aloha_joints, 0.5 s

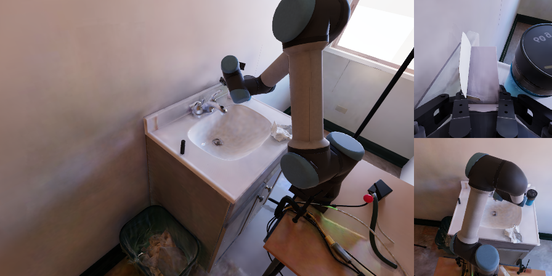R joints -202 -58 116 -182 -121 37, 590 -234 61, 25 -66 -71, -93 -36 1, 31. Camera 28 716 626, 44 -61 -65, -74 -66 12
[-3.530, -1.021, 2.026, -3.173, -2.110, 0.639, 0.36]

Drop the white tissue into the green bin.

[-3.528, -1.022, 2.025, -3.159, -2.109, 0.647, 0.49]
